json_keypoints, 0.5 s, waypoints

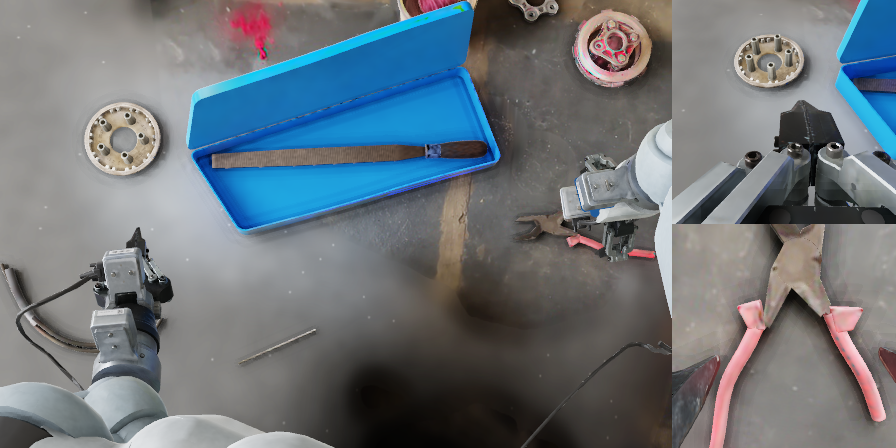R 510 -193 10, -6 9 -99, 84 54 0, 101. L 236 352 141, 71 39 -59, 48 -88 0, 0. Camera 127 33 1430, 17 7 -98, 38 -92 0
{"right": {"points": [517.4, -203.8, 129.7, 459.4, -225.8, 10.6, 560.9, -160.4, 10.3]}, "left": {"points": [150.7, 305.6, 211.9, 240.6, 343.2, 141.2, 231.0, 360.7, 141.1]}}

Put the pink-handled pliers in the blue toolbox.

{"right": {"points": [516.8, -203.6, 120.0, 458.3, -225.9, 0.9, 560.4, -160.2, 0.4]}, "left": {"points": [150.8, 305.5, 211.8, 240.7, 343.1, 141.1, 231.1, 360.7, 141.0]}}
